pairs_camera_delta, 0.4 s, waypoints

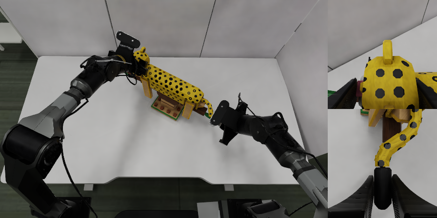R 198 43 732, -25 -1 97, 50 -86 12, 19. L -97 -177 775, 32 -30 90, 87 48 -15, 61. Camera 856, 2 -43 -90

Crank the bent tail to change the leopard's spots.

R: position x=+4 y=+2 z=+16 rotation rx=-0.1 ry=-0.4 rz=+0.1 grip=-6 | L: position x=+0 y=+0 z=+0 rotation rx=-0.6 ry=+0.1 rz=+0.2 grip=-40
